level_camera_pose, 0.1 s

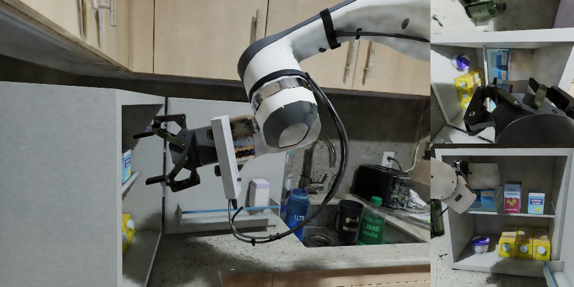R -139 116 444, -96 26 -7, -26 -97 -3, 87. Camera 489, 1 17 99, 100 -6 0
R465529361404526493474403497087

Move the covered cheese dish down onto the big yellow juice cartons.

R464530361404526493474403497085
